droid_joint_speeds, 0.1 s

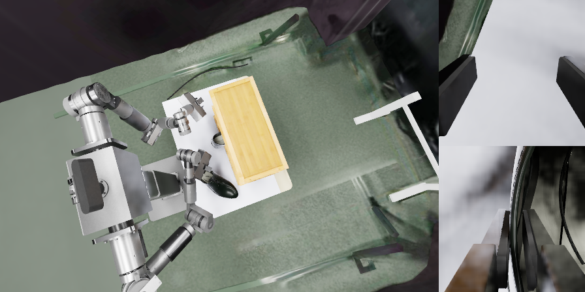R joints 149 -112 -144 -72 12 127 98, 378 -26 75, 31 -30 -90, -68 -73 1, 7. L joints -105 -108 132 -119 51 130 -24, 449 347 163, 37 41 -83, 36 -89 -27, 48. Camera 403 -119 1358, 6 16 -99, 95 -33 1

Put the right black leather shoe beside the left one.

[0.09, -0.02, 0.07, -0.03, 0.02, 0.10, -0.03, 1.00, 0.00, 0.00, 0.00, 0.00, 0.00, 0.00, 0.00, 0.40]
